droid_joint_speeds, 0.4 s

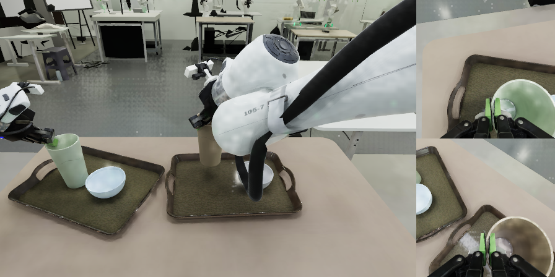R joints 16 -6 21 -134 4 171 -6, 511 -16 223, 54 40 -74, 66 -75 7, 7. L joints -24 -23 28 -157 -13 173 26, 520 424 153, 58 -16 -80, -16 -98 7, 6. Camera -81 -25 568, 83 -2 -55, -2 -100 2

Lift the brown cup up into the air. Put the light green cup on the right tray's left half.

[0.00, 0.00, 0.00, 0.00, 0.00, 0.00, 0.00, 1.00, 0.24, -0.14, -0.22, 0.09, 0.12, -0.26, -0.14, 1.00]
